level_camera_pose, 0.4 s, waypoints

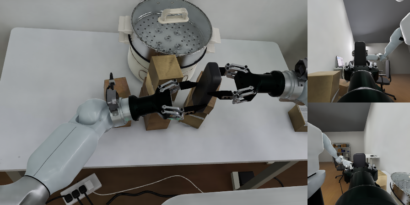R 227 558 434, -99 0 -10, -10 0 99, 62. L 225 612 435, 93 -35 9, 10 0 -99, 62. Camera 915, 13 83 54, 99 -16 0
R557639359401500490490500599062 L556653359593465509510500401062

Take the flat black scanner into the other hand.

R557639359401500490490500599022 L556653359593465509510500401021
